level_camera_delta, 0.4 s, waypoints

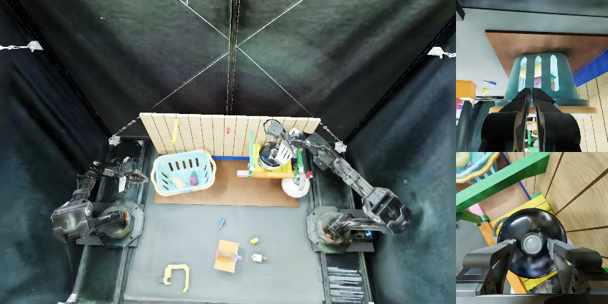R 214 953 469, -39 88 26, 53 -2 85, 44. L -341 1115 402, 76 65 2, -3 1 100, 0. Camera 1228, 2 90 44, 100 -2 0

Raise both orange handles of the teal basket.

R500474502501500501456 L500500500500500500500
